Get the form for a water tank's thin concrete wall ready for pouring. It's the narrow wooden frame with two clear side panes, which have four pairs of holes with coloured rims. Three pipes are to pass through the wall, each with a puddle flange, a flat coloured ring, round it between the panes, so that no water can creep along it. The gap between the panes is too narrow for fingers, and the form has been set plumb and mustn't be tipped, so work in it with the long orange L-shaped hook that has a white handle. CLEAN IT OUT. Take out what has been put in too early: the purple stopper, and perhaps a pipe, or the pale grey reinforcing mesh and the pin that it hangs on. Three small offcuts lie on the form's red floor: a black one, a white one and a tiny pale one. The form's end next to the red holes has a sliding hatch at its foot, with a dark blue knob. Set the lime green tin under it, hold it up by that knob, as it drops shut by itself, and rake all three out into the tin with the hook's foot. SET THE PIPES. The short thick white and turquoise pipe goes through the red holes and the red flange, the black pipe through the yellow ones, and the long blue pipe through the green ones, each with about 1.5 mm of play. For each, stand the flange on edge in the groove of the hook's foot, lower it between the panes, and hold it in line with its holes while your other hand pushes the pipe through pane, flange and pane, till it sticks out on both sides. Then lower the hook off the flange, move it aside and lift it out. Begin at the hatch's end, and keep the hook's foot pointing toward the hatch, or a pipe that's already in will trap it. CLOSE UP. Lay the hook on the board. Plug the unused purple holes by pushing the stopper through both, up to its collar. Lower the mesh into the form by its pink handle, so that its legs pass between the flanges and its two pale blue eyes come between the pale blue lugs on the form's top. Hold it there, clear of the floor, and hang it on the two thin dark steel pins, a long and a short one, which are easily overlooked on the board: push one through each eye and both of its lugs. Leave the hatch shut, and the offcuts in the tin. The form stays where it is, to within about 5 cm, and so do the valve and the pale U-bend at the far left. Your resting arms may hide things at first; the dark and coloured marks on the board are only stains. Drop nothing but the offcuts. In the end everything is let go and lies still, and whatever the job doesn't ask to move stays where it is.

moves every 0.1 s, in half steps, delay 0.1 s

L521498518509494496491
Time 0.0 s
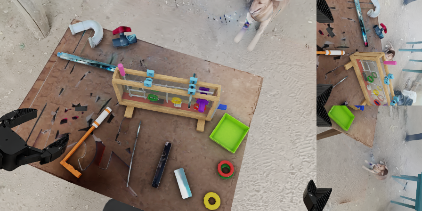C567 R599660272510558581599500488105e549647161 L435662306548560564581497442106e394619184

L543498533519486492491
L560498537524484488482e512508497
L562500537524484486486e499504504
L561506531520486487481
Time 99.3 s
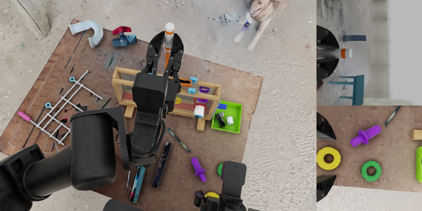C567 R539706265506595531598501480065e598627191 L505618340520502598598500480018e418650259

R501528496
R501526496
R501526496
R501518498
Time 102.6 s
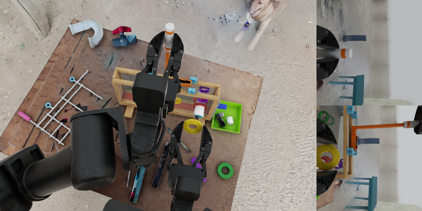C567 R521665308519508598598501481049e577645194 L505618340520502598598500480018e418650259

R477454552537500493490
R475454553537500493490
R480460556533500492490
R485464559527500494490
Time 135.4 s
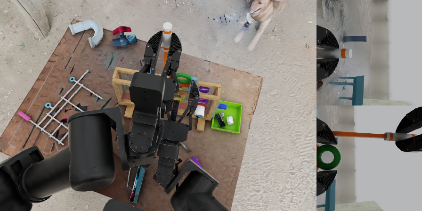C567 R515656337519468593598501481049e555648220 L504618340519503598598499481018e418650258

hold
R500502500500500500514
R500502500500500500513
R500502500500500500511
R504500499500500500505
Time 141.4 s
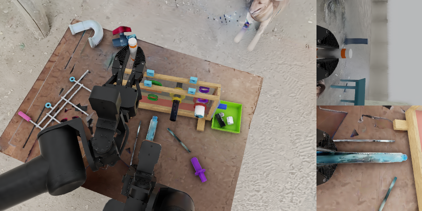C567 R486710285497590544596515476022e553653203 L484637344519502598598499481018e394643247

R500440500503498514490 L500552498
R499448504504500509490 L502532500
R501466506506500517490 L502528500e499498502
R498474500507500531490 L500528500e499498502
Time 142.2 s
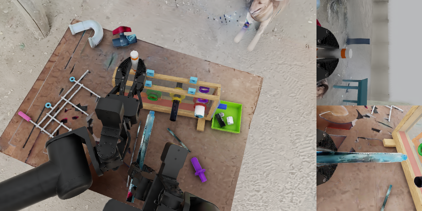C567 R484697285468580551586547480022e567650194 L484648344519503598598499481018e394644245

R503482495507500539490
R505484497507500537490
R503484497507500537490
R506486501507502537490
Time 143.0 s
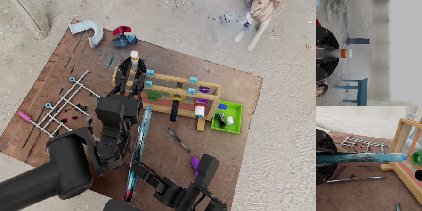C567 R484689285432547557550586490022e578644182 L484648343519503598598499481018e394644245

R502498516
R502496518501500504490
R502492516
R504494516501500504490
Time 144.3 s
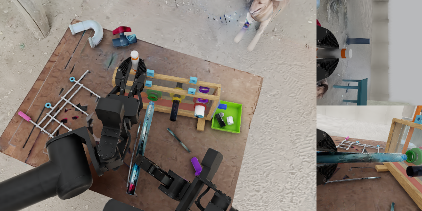C567 R485689289430543557546588490022e578644185 L484648344519502598598499481018e394644245

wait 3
R500498500497500486490
R500498502494498473490 L498500500
R495490503495498470490
R494490501495498468490
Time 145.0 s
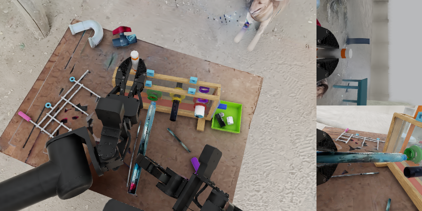C567 R486690290437553556557581486022e578644187 L484648344519502598598499481018e394644245

R494492499495496468490
R492490502497496470490
R494492501495498468490
R494492499495498468490
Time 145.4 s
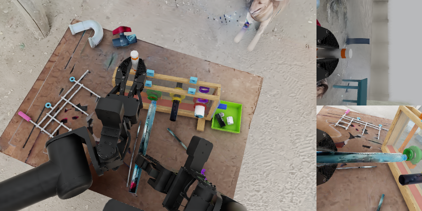C567 R486690290451570552574565483022e575646194 L484648344519502598598499481018e394644245

R492490502495496468490
R494494501495496468490
R492494502498498482490
R496500499
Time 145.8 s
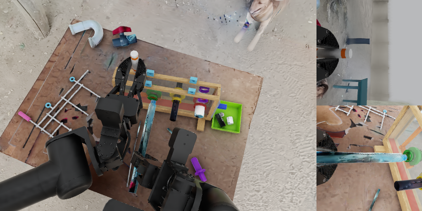C567 R486688291466581549586547482022e569648202 L484648344519502598598499481018e394644245

R501504498
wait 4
R502504500
R502504501502498500490 L500500500500498502490
R501502506
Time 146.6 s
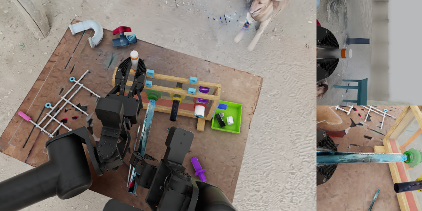C567 R486688291467581549587546482022e568649203 L484648344518503598598499482018e394644245

R504502507
R503500512
R501498512
R501496512
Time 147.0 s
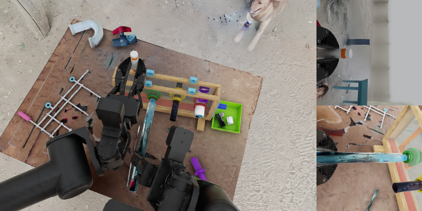C567 R486689292468581549587545483022e569648204 L484648344518503598598499482018e395644245

R501496512
R501496512
R501496514
R501496514
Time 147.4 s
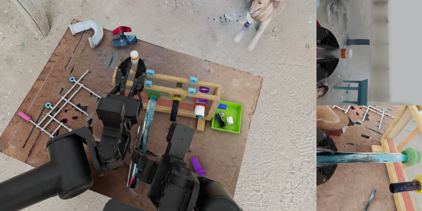C567 R486689294468581549587545483022e569648205 L484648344518502598598500482018e395644245

R501498512
R501498512
R501496512
R501496514
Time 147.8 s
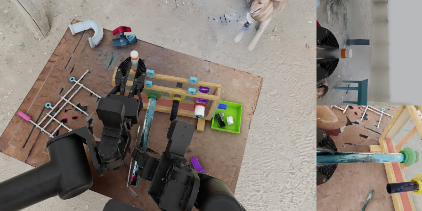C567 R487689295468581549587545483022e568648206 L484648344518502598598500482018e395644245

R501496514
R503498514
R503496512
R503496514
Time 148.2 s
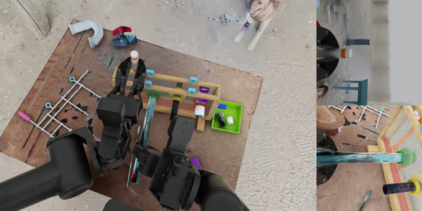C567 R487689297467581549587546483022e568648208 L484648344518502598598500482018e395644245

R503498514
R504498516
R503498512
R503496512
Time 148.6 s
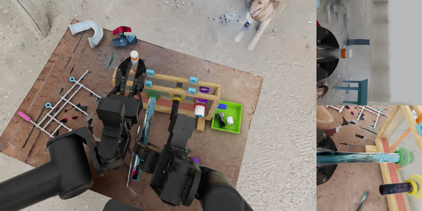C567 R487689299467581549587546483022e568648209 L484648344518502598598500482018e395644245

R503498514
R504498516
R504498516
R503496512
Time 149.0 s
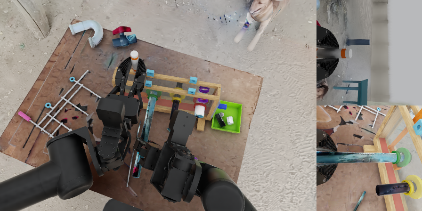C567 R488689301467581549587546483022e568647211 L484648344518502598598500482018e395644245

R503496512
R503498512
R504498516
R504498516e508492517
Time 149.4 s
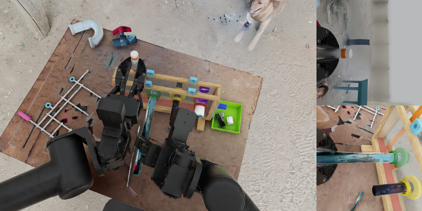C567 R488689303467581549587546483022e568647212 L484648344518502598598500482018e395644245

R503496512e509492514
R502498510
R503500512
R503498514
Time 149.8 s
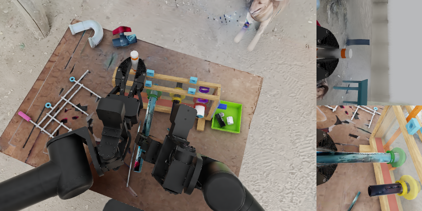C567 R489689305467581549587546483022e569646214 L484648344518502598598500482018e395644245

R503498514
R503498512
R503498512
R503498512
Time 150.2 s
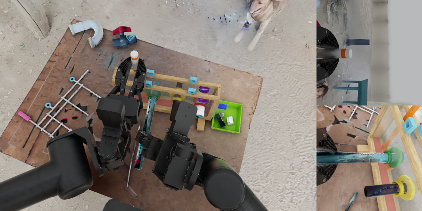C567 R489689307467581549587546483022e569645216 L484648344518502598598500482018e395644245

R503498514
R503496514
R503496512
R503498512e508490515
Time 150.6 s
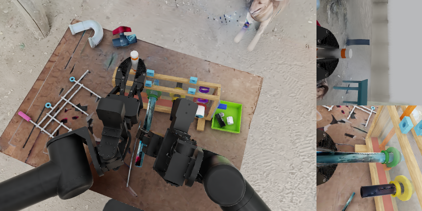C567 R489689309467581549587546483022e569645217 L484648344518502598598500482018e395644245

R503498514e509490514
R505498513
R505498513
R503498512
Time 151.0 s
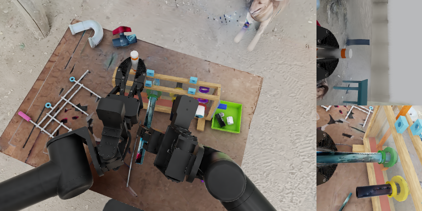C567 R490689311467581549587546483022e570644219 L484648344518502598598500482018e395644245

R503498512
R503498512
R503498514
R504498516
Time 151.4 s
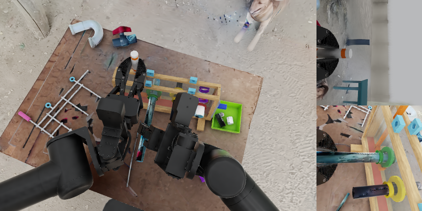C567 R490689312467581549587546483022e569643220 L484648344518502598598500482018e395644245

R503498514
R503498512
R503498512e509490514
R503498514e510488516
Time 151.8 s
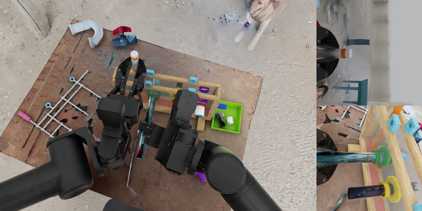C567 R490689314467581549587546483022e569643222 L484648344518502598598500482018e395644245

R505498513
R504498509
R502498510
R503498514
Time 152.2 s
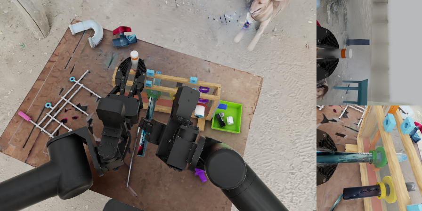C567 R491689316467581549587546483022e570641224 L484648344518502598598500482018e395644245

R503498514
R503498514
R503498512
R505498511
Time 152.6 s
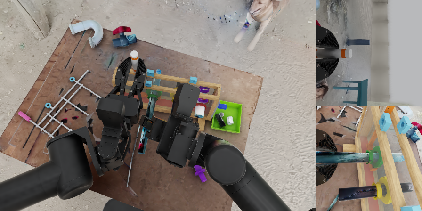C567 R491689318467581549587546483022e570640225 L484648344518502598598500482018e395644245

R505498513e507488513
R506498515e508488515
R505498513
R502498510
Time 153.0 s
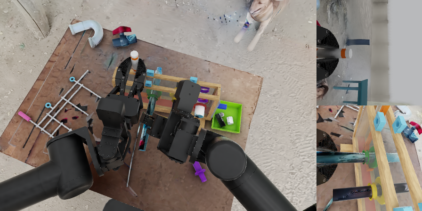C567 R491689320467581549587546483022e571639227 L484648344518502598598500482018e395644245

R503498512
R503498514
R505498513
R505498513
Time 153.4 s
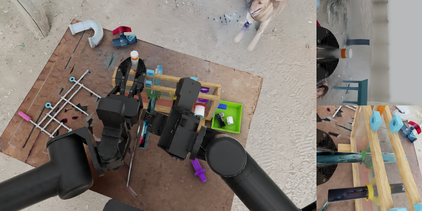C567 R492689322467581549587546483022e570638229 L484648344518502598598500482018e395644245

R505498511
R505498513e507488513
R505498513e508486515
R505498513
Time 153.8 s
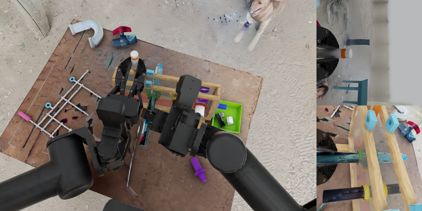C567 R492689324467581549587546483022e571637230 L484648344518502598598500482018e395644245

R505500513
R505500511
R505498511
R505498513
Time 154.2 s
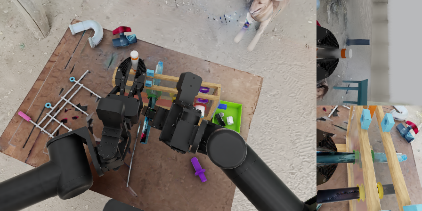C567 R492689325467581549587546483022e571636232 L484648344518502598598500482018e395644245

R506498515
R505498513
R505498511e507486513
R504498507e507488511
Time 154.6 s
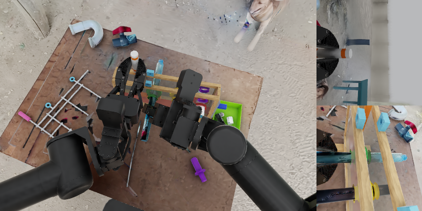C567 R493689327467581549587546483022e571635233 L484648344518502598598500482018e395644245

R503500505
R503500503500502500514
R503498503500502500512
R502498501500500500511
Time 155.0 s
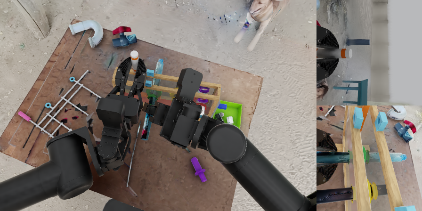C567 R493689328467581549587546483025e571634234 L484648344518502598598500482018e395644245

R500498500500500500505
hold
hold
hold
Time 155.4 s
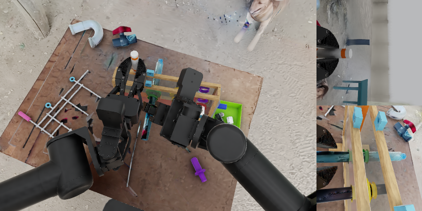C567 R493689328468581549587546483033e572634234 L484648344518502598598500482018e395644245

hold
R512478483502498500500 L500514500
R523456466504498499500 L500526500
R527454465503498497500 L500532498
R529468458509492494500 L474520502
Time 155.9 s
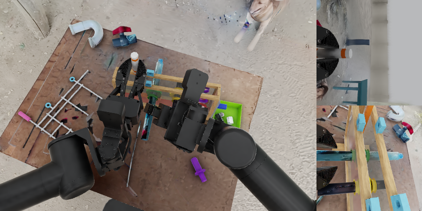C567 R496684324468580550588545484033e576633231 L484651344518502598598500482018e394644245

R538476450516488488500 L450508507
R544484443517486486500 L435502513
R537484440517484486500 L435502513
R540492441515484486500 L459502508
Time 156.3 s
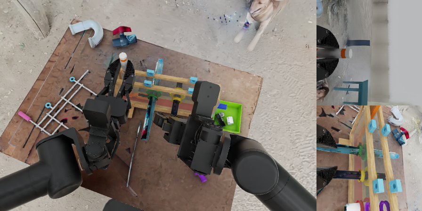C567 R504678316470577556592539495033e585631222 L475652345518502598598499482018e389640244

R538498442515486486500 L484502502
R535506447514488489500 L500470498
R527512449512488491500 L500440500
R522514460508492492500 L500434502
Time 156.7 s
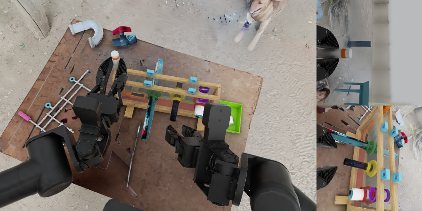C567 R512677306471572563595531508033e594628212 L471650346518503598598500482018e385637244

R520520462506492492500 L500436502
R522522462508490492500 L500430500
R522522464506492492500 L502432500
R520526462506492492500 L502432501
